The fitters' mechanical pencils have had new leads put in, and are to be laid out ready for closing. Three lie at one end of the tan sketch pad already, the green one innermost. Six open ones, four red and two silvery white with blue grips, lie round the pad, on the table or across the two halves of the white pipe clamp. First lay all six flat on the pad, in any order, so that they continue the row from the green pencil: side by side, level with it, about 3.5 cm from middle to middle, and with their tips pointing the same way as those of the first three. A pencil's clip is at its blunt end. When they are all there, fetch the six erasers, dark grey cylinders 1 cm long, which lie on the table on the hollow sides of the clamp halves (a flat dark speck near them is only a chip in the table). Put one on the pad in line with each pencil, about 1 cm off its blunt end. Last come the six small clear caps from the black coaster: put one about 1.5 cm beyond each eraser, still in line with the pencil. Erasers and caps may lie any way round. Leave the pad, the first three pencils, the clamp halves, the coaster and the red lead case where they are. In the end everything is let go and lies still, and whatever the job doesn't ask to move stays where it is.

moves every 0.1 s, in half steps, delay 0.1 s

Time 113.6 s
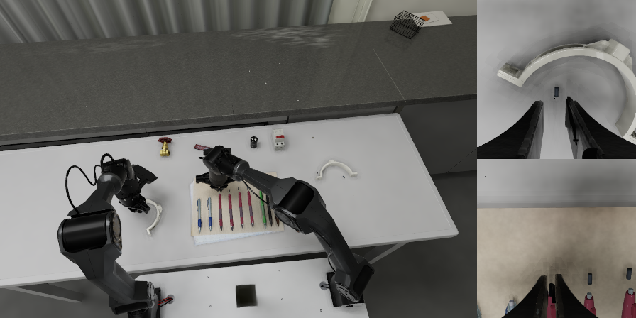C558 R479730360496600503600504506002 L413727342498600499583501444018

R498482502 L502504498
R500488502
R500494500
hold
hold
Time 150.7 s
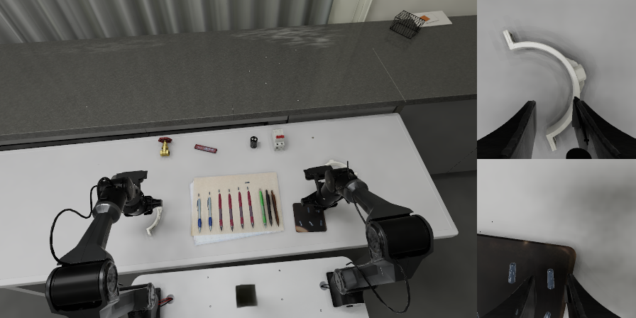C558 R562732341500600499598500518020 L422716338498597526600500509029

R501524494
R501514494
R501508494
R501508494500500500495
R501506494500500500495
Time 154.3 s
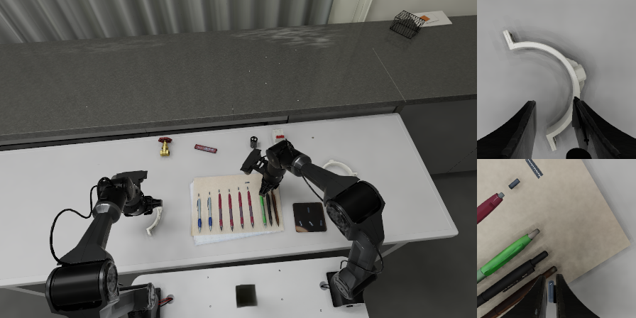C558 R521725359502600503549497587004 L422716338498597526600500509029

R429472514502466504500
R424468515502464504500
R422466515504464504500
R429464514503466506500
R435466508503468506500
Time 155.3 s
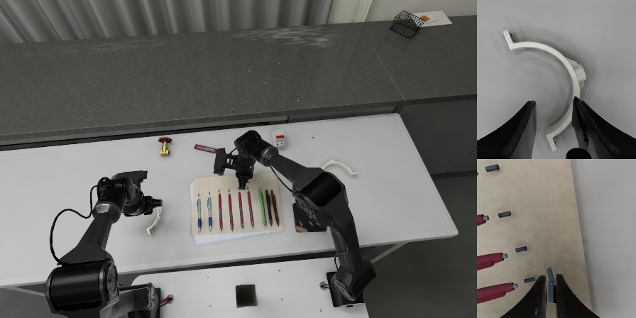C558 R500727368500600504510496599004 L422716338498597526600500509029

R474468496501480506500
R476470496501478506500
R474472494501478506500
R474470494501478506500
R477466492503482508500
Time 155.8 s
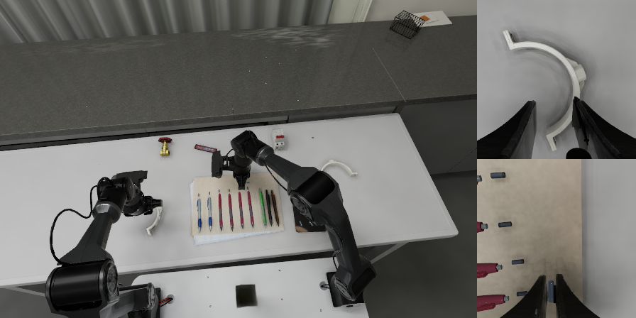C558 R498729369501600504498496600004 L422716338498597526600500509029

R481460490503490508500
R483456490503494508500
R483456490503498508500
R483456490503498508500
R483456490503498508500
R487458493503498508500
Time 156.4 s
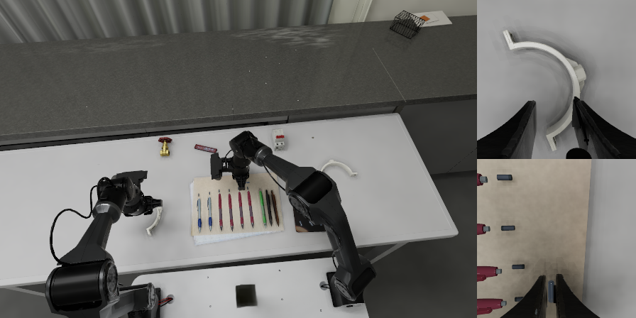C558 R497729369500600503493497600004 L422716338498597526600500509029

R490466495501498506500
R494480497
R498494500
hold
hold
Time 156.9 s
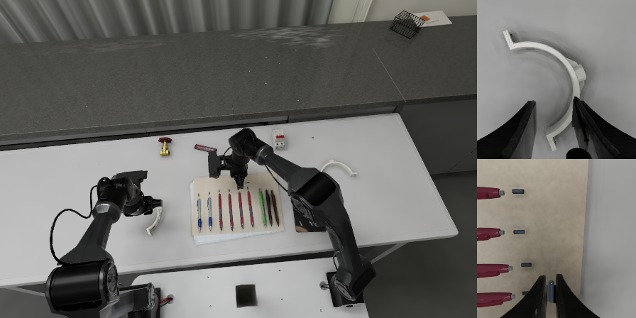C558 R495725368497600504492496600004 L422716338498597526600500509029

hold
R502524498496502496500
R504544496491500493500
R504554496493500493500
R504556498495500494500
R502542500
R502534500
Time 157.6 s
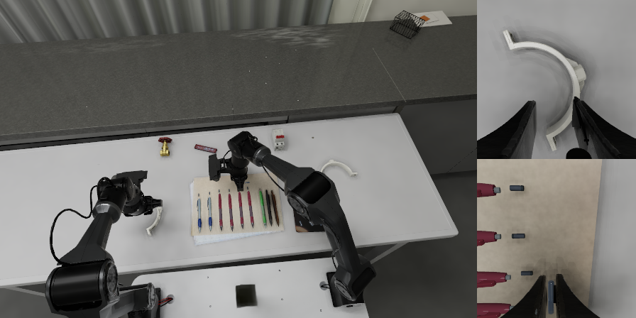C558 R496731367500600501492499600004 L422716338498597526600500509029

R502524500
R502518498
R502516498498500498514
R504514498498500498509
R504514498498500498505
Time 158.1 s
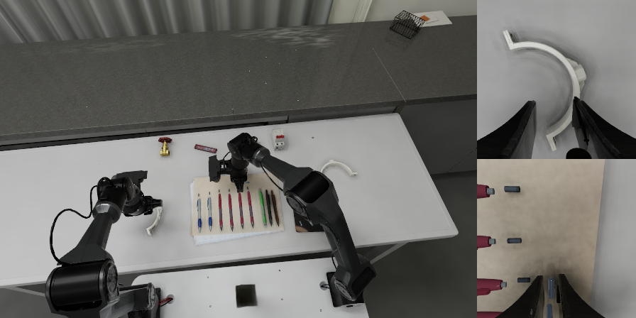C558 R496732367500600501492499600011 L422716338498597526600500509029

R504514498
R502512498
R502508498
R502492500
R502478500
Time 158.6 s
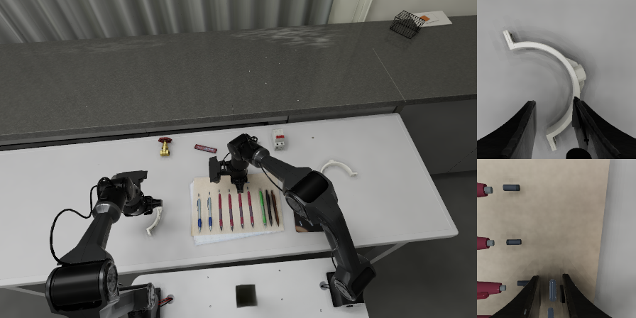C558 R496734367500600500492500600013 L422716338498597526600500509029

R502466500502500502500
R500456502506502505500
R513452491506518505507
R528454480502534502507
R547468466500546500500
R560480461500552500500
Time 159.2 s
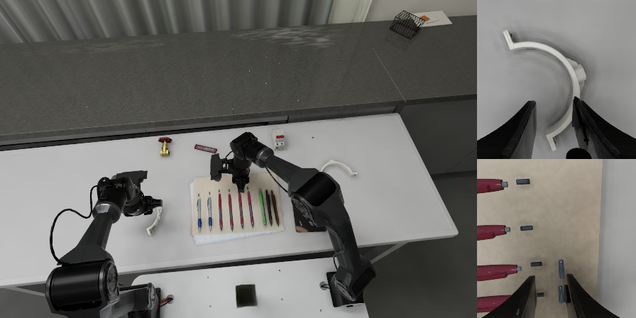C558 R498728364499600501502499600019 L422716338498597526600500509029

R568488458500552500500
R572492458502552500500
R574494458502552500500
R574496456502552500500
R550496474502538500500
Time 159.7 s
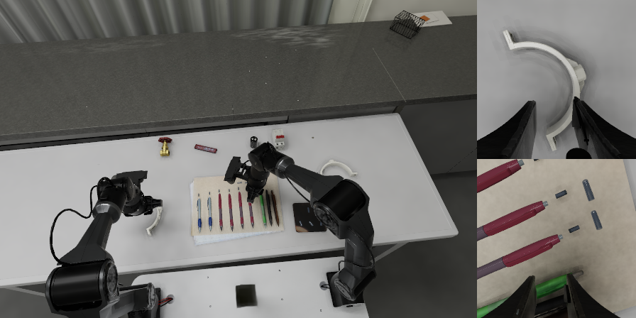C558 R513725352500600500539500592020 L422716338498597526600500509029

R550498474500538500500
R557500469500540500500
R570504458500548498500
R574504454500550498500
R551506472500536498500
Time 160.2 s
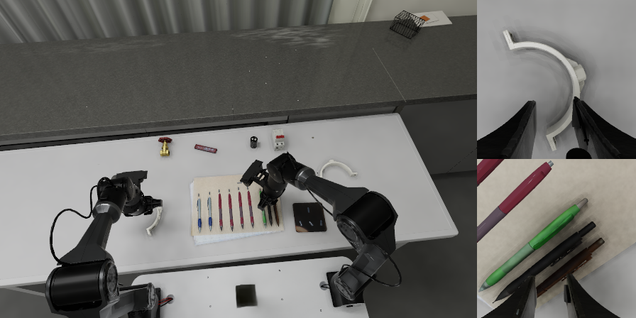C558 R525724343500600500563500577020 L422716338498597526600500509029

R552506474500536498500
R559508469500540498500
R548508476498530498500
R551510472498532498500
R551510472498532498500
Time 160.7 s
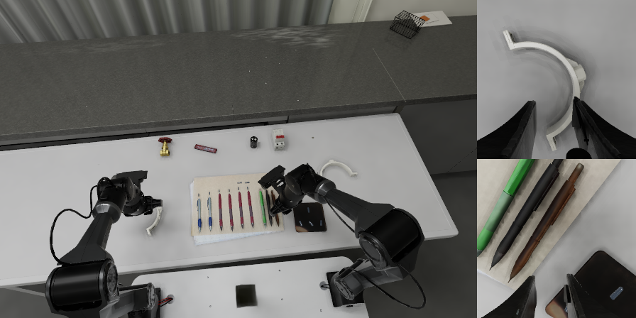C558 R535723336499600500579500561020 L422716338498597526600500509029

R549512472498532498500
R542516478496530496500
R536518481496528496500
R533520485496528496500
R531520487498524496500
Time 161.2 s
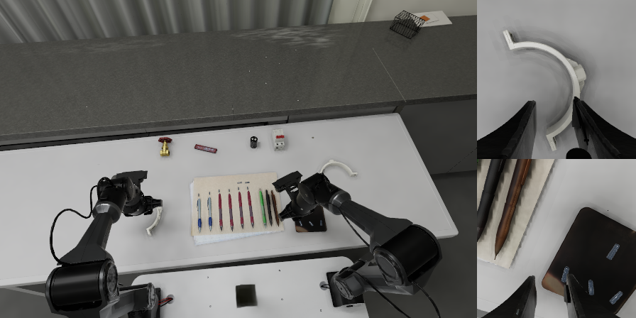C558 R542723331499600500589501545020 L422716338498597526600500509029

R523518494498516496500
R516520497498514496500
R514524501496516496500
R514528501496520496500
R514528499496522496500
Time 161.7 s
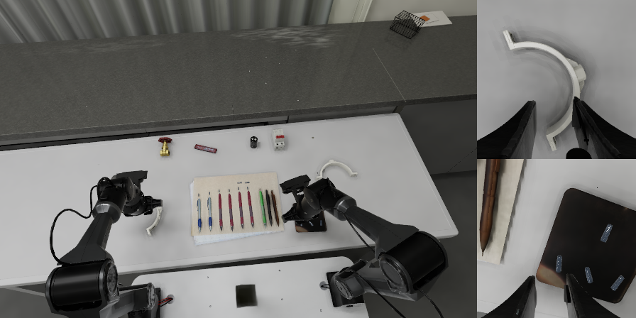C558 R545724329499600501594501534020 L422716338498597526600500509029

R512530499496522496500
R510526501496514496500
R510520503496508496500
R508518503495502494500
R508516503495502494500
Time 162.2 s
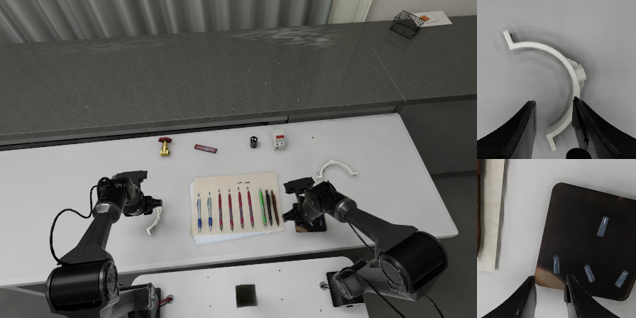C558 R545726328498600501597502524020 L422716338498597526600500509029

R508516501495502494500
R508516503495500494500
R506514503496500496500
R504508502
R502504502
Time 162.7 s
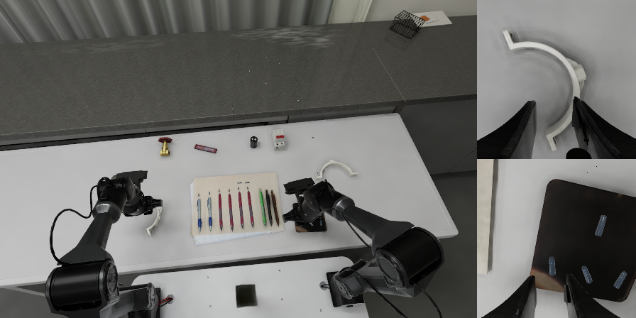C558 R546728328500600499597500524020 L422716338498597526600500509029

hold
hold
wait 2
R500512500500498500500
R500526502500494500500
R500534502
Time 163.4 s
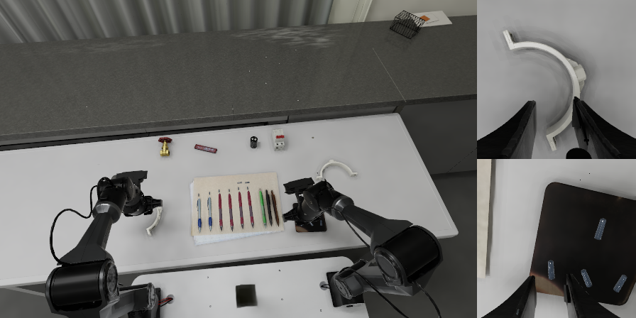C558 R546730329500600500597500524020 L422716338498597526600500509029

R500534500
R500526498
R500520498
R500512496
R500508496
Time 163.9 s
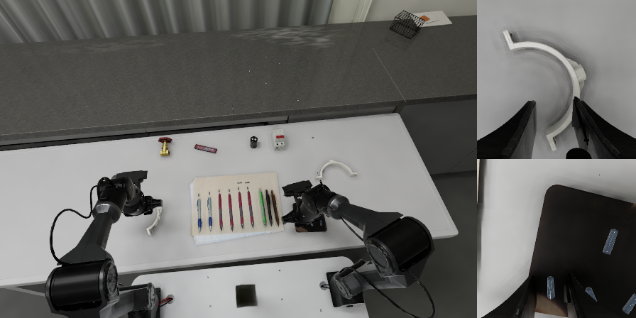C558 R546734329500600500597500525020 L422716338498597526600500509029

R500508496500500500495
R500508496500500500495
R502508496500500500491
R504508496498500498492
R504508496498500498494
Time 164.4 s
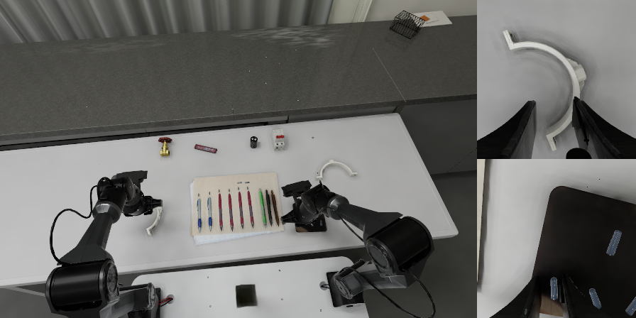C558 R545734329500600500597500526010 L422716338498597526600500509029

R508508497498500498495
R508508497
R508506495
R508506495
R508506495
R508494495498500498505
R508482495
R508470495
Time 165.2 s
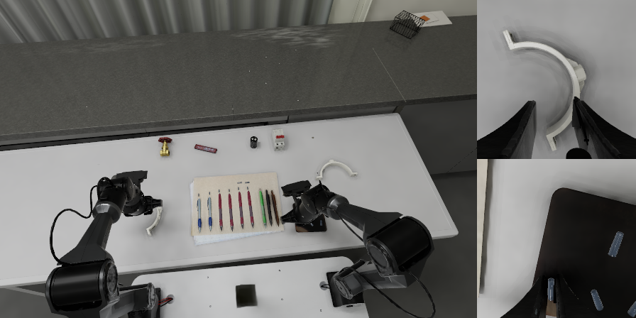C558 R545734329499600500597501525004 L422716338498597526600500509029

R504460496
R488448505500482500500
R477442514502468500500
R454448524504454500500
R435456532504450502500
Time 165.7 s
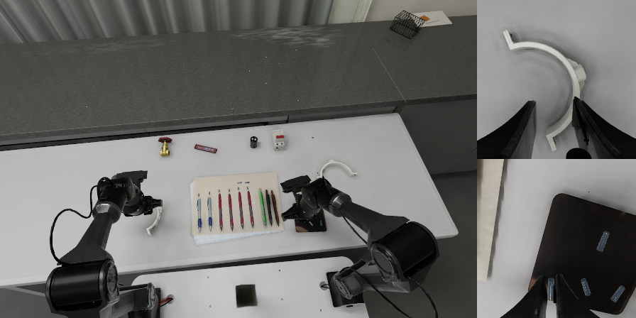C558 R545727331501600500594499533004 L422716338498597526600500509029

R446470523502464502500
R443482527502466500500
R435486528500464500500
R442486525500468502500
R437484529502464502500
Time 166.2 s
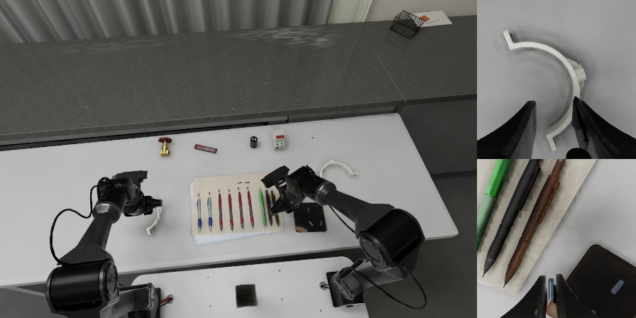C558 R532724339501600502581498559004 L422716338498597526600500509029

R431484532502462502500
R439484527502468504500
R435482526504464504500
R429478530504462504500
R438478525504468504500
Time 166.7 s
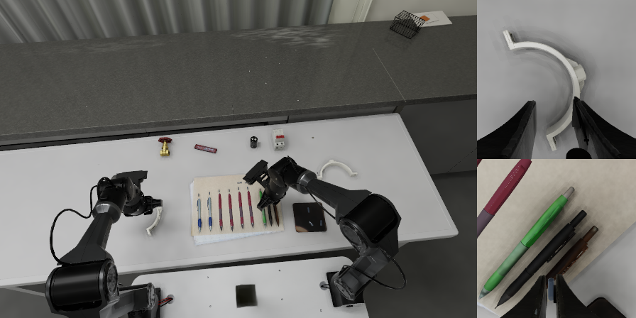C558 R523724346501600502567497574004 L422716338498597526600500509029

R431476526504466504500
R427474528504462504500
R438472523502468504500
R434468524503464506500
R427464528503462506500
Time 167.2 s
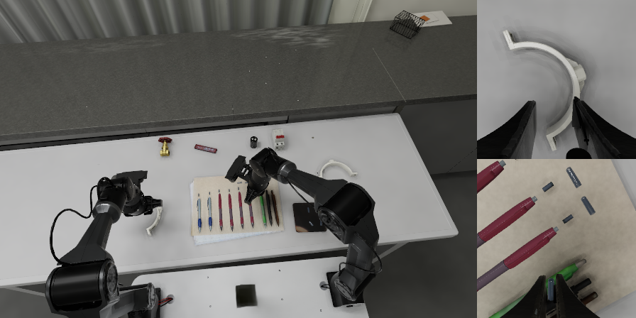C558 R510725354501600504546496589004 L422716338498597526600500509029

R436464523503466506500
R432462522503464506500
R430460522503464506500
R436456521505468508500
R442456515505470508500
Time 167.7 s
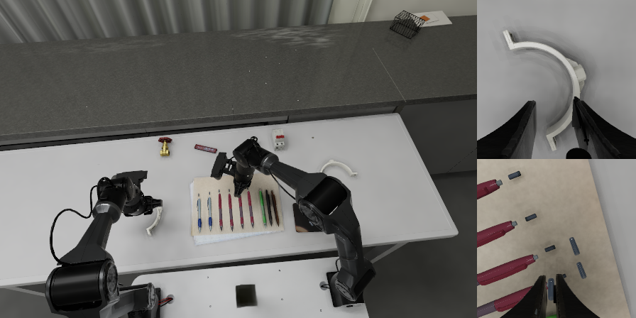C558 R499726361500600505526495596004 L422716338498597526600500509029

R449454512507472511500
R451454510507472511500
R455452506505476510500
R462450501505482510500
R470454497505482510500
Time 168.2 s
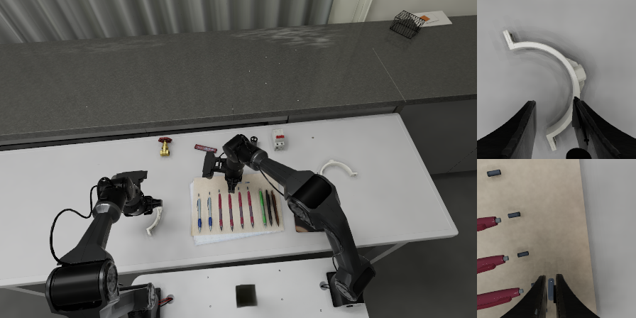C558 R491727366498600506509494599004 L422716338498597526600500509029

R472458494505480508500
R474462494503478508500
R474462496503476508500
R474462494503476510500
R476456494503484510500
